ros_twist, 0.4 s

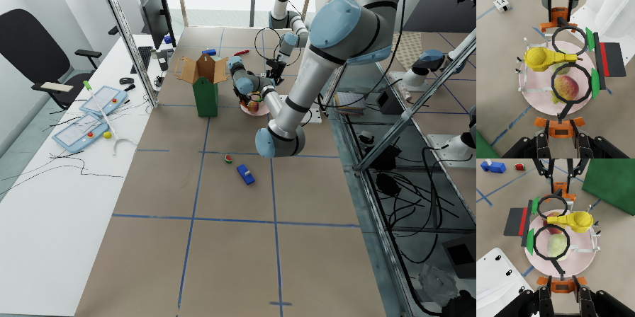R 197 -85 112, 30 28 -91, 68 -73 0, 39. L 370 76 112, -19 -18 -96, -68 73 0, 39. Camera 388 1115 996, 1 -56 -83, -100 -3 1

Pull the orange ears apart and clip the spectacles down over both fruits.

right_twist: {linear: {x: 0.000, y: -0.001, z: -0.021}, angular: {x: 0.00, y: 0.00, z: 0.00}}
right_gripper: {position: 0.000}
left_twist: {linear: {x: 0.002, y: 0.000, z: -0.023}, angular: {x: -0.01, y: 0.00, z: -0.01}}
left_gripper: {position: 0.000}
